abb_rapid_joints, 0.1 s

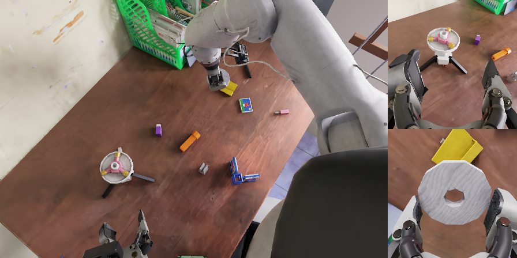R joints 35 -61 -107 -80 -146 25 -29, 322 -533 83, -21 -16 -96, -47 88 -4, 84. L joints 0 -36 32 -122 11 18 20, 392 22 248, 58 -78 -25, -79 -61 10, 73. Camera 229 -14 903, 12 -34 -93, -94 -34 0
T_ROB_R: MoveAbsJ [35.2,-61.1,-107.5,-80.3,-146.3,24.7,-29.3], vmax, fine, tool0;
T_ROB_R: g_MoveTo 84.4;
T_ROB_L: MoveAbsJ [0.2,-35.7,31.5,-121.9,11.0,17.5,19.9], vmax, fine, tool0;
T_ROB_L: g_MoveTo 73.1;

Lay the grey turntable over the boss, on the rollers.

T_ROB_R: MoveAbsJ [34.4,-69.6,-94.8,-76.1,-144.6,23.6,-38.9], vmax, fine, tool0;
T_ROB_R: g_MoveTo 43.4;
T_ROB_L: g_MoveTo 74.2;
